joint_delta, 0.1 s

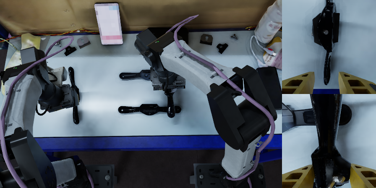R joints 35 110 79 -64 8 36, 283 -59 50, 1 -17 -99, -1 -99 17, 41. L joints 15 82 51 -59 8 5, 222 266 64, 4 -14 -99, 18 -97 15, 29. Camera -17 8 838, 33 3 -94, -1 -100 -4

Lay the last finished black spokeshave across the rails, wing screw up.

R504514491494512511459 L525535495514538541499
